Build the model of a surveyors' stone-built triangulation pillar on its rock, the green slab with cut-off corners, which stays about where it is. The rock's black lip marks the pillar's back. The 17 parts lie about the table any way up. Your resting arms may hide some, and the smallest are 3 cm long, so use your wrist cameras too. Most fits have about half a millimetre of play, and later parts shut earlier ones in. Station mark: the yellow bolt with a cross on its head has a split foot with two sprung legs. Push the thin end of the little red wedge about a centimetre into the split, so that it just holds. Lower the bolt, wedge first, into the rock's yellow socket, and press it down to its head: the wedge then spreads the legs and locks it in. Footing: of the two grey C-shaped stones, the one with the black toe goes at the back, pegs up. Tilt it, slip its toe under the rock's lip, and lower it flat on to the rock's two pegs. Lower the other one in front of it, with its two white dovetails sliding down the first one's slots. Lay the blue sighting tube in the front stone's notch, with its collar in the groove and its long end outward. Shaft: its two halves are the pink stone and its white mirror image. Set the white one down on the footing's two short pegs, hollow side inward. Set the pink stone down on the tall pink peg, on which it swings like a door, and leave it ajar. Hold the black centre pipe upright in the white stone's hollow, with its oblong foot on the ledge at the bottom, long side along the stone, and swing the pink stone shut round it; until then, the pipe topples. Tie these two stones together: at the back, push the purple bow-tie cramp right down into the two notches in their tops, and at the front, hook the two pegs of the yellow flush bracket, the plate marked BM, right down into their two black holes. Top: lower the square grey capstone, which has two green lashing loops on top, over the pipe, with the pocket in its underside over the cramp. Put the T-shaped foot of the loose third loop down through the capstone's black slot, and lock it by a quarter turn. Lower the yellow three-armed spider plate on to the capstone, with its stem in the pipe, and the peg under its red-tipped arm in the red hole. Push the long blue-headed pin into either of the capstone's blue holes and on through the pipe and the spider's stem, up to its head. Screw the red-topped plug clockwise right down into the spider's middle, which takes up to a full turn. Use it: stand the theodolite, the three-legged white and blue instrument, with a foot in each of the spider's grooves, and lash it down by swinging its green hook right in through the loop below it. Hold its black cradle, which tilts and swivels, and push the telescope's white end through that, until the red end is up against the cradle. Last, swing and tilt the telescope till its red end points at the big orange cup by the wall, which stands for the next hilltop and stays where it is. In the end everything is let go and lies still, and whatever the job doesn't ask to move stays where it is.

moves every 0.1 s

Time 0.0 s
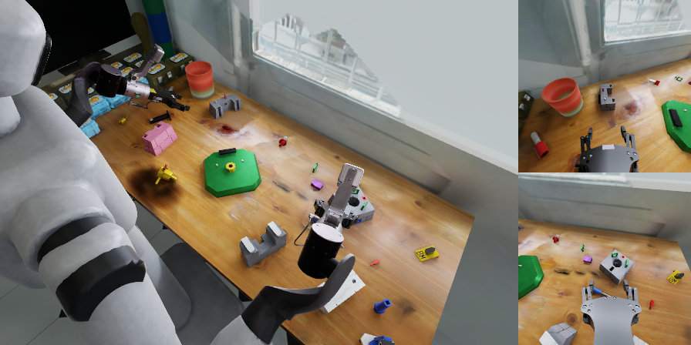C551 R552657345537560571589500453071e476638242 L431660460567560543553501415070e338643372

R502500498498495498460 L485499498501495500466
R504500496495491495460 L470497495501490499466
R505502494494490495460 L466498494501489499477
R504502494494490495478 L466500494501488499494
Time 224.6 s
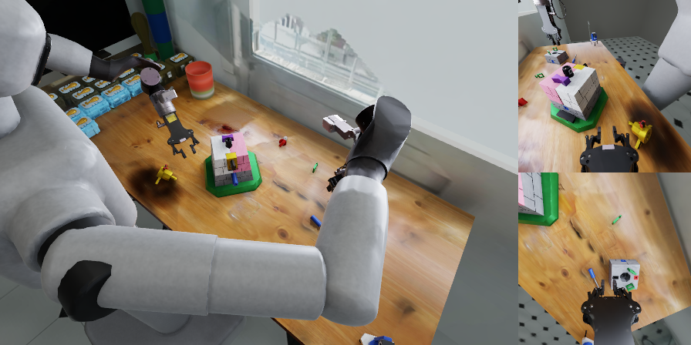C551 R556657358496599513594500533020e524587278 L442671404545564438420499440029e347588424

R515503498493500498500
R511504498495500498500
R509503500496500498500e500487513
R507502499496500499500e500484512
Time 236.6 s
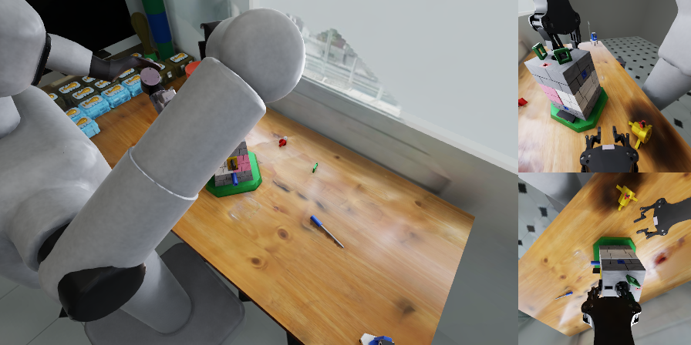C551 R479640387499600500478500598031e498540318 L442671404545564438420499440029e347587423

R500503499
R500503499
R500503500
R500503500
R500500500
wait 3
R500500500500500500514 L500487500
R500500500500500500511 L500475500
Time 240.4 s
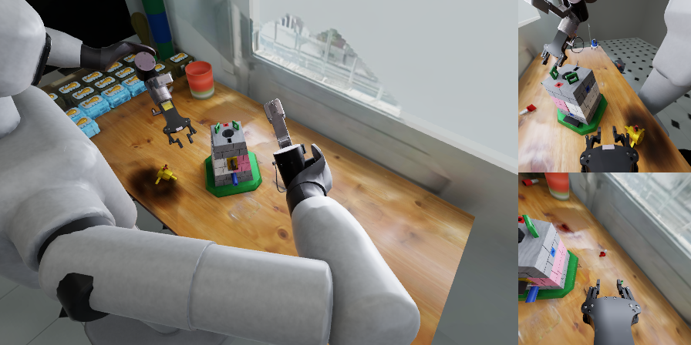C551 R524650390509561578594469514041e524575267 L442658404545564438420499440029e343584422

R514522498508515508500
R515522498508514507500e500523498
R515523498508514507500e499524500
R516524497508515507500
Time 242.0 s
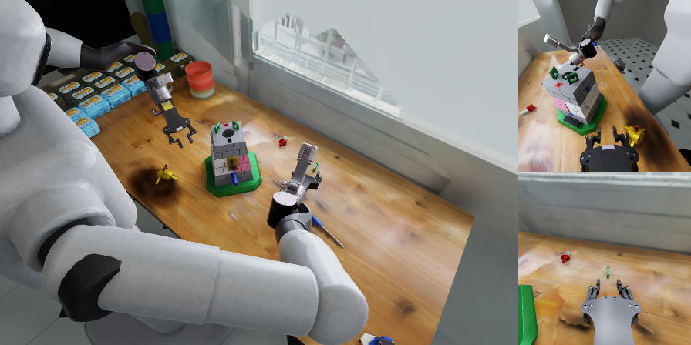C551 R543675389543541580588498453041e522600274 L442658404545564438420499440029e343583422

R502506500502503502500 Le501495501
R501504500 Le501495501
hold
hold
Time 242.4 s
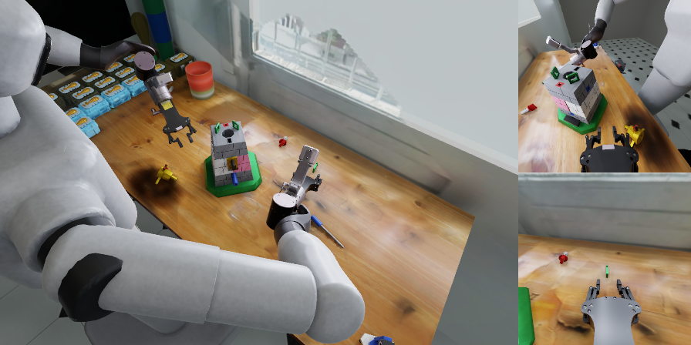C551 R543677389545541580587500451041e521601275 L442658404545564438420499440029e343582422

hold
hold
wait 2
R500500503500499500477
R502501506500499500477
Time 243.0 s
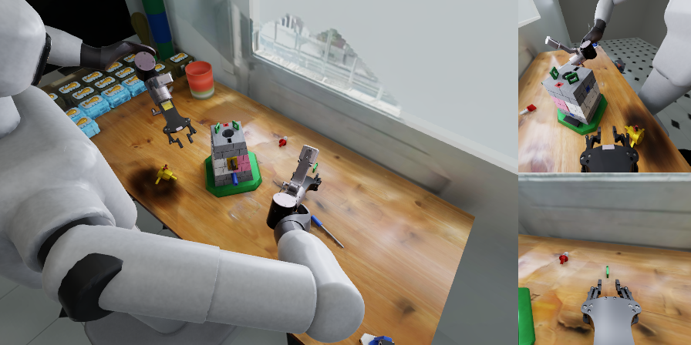C551 R543677390544541580587500452028e521601275 L442658404545564438420499440029e344582422

R503502507500499500483
R503501506500498500500
R503501505
R504502505
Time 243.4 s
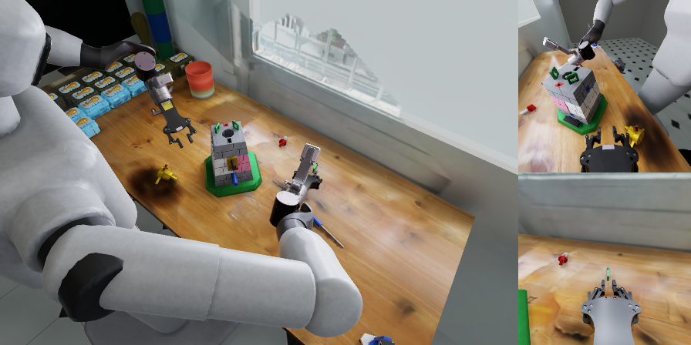C551 R545678392543541581588500453018e521602277 L442658404545564438420499440029e344582422

R503502506
R502502505
R503503505
R503503506
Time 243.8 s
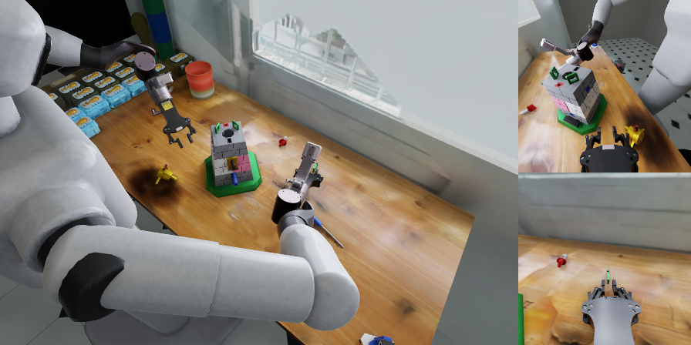C551 R546678394543541581588500453018e521603279 L442658404545564438420499440029e344582422

R502503505
R502503505
R503503505
R503503504
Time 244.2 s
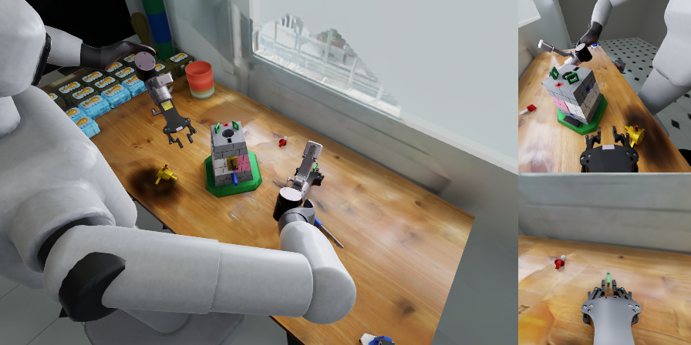C551 R547679396543541581588500453018e520604281 L442658404545564438420499440029e344582422

R502503505
R502503505
R502503505
R503503505
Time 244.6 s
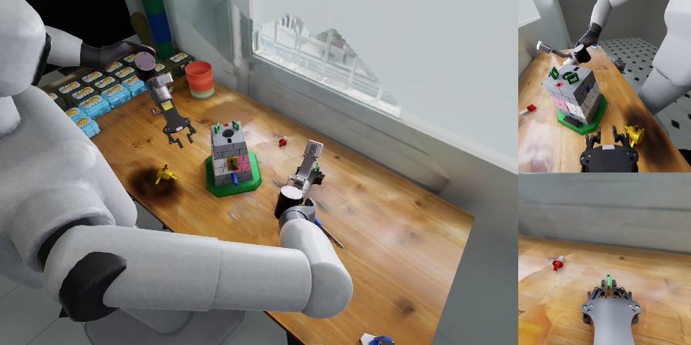C551 R548680398543541581588500453018e520604283 L442658404545564438420499440029e344582422

R503503505
R502503505
R501503502
R500503501
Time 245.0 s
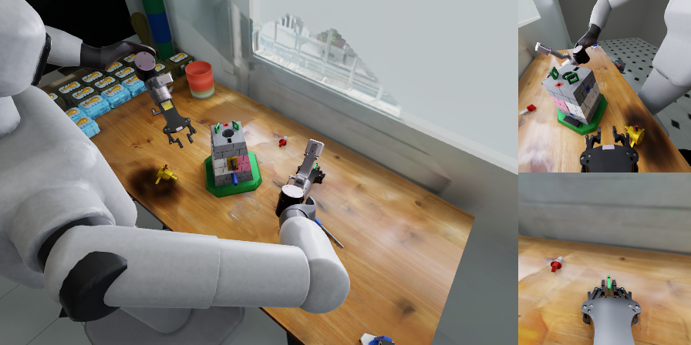C551 R549681400543541581588500453018e520605284 L442658404545564438420499440029e344582422

R500503500
R500502500
R499503499
R499504499
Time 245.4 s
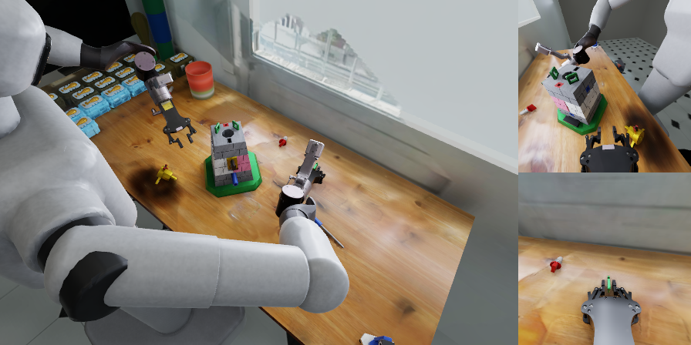C551 R549681400543540581588501453018e519606284 L442658404545564438420499440029e344582422

R499505499
R500500500
R500500500500500500500
hold
